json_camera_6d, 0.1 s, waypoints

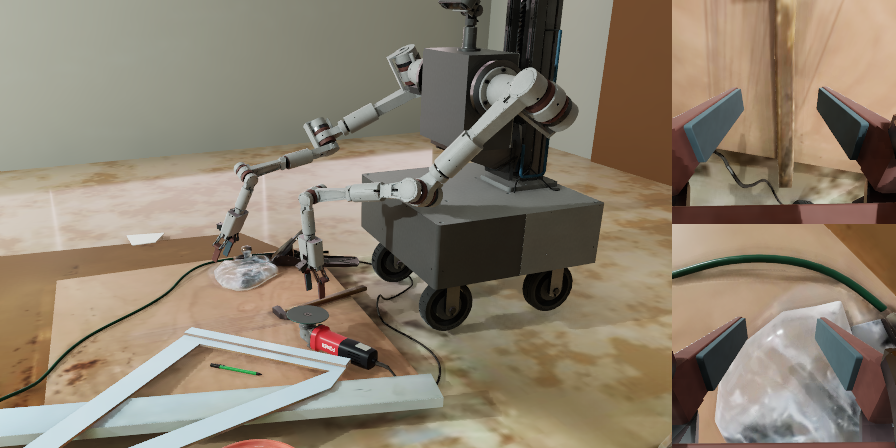R -408 115 2216, -40 82 40, 39 -24 89, 61. L -65 217 1993, 8 92 39, -58 -27 77, 65. Camera 937, 0 -94 -34
{"right": {"position": [-0.408, 0.115, 2.216], "rotation": [-0.828, -0.512, 0.226, 0.392, -0.242, 0.887], "gripper": 0.061}, "left": {"position": [-0.065, 0.217, 1.993], "rotation": [-0.810, 0.285, -0.513, -0.581, -0.274, 0.766], "gripper": 0.065}}

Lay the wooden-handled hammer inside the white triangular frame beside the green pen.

{"right": {"position": [-0.408, 0.115, 2.216], "rotation": [-0.827, -0.514, 0.229, 0.395, -0.240, 0.886], "gripper": 0.062}, "left": {"position": [-0.061, 0.226, 1.999], "rotation": [-0.819, 0.290, -0.496, -0.568, -0.281, 0.773], "gripper": 0.050}}
